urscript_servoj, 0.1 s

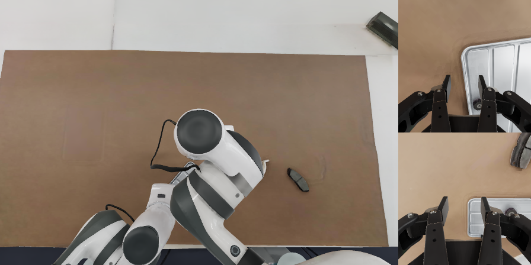R joints 21 20 19 -97 -7 116 85, 509 4 149, 0 0 -100, -65 -76 0, 47. L joints -19 -7 -30 -151 -7 152 -82, 319 89 34, 6 -8 -100, 67 -74 10, 44. Camera 472 11 764, 13 -2 -99, 1 -100 2
servoj([0.3729, 0.3535, 0.3283, -1.6911, -0.1308, 2.0278, 1.4853]) # right
rq_move(120) # right
servoj([-0.3309, -0.1186, -0.5310, -2.6365, -0.1223, 2.6480, -1.4278]) # left
rq_move(127) # left

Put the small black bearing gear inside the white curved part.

servoj([0.3733, 0.2843, 0.3537, -1.8190, -0.1181, 2.0866, 1.5244]) # right
rq_move(122) # right
servoj([-0.3843, -0.2575, -0.4199, -2.6931, -0.2288, 2.5584, -1.0471]) # left
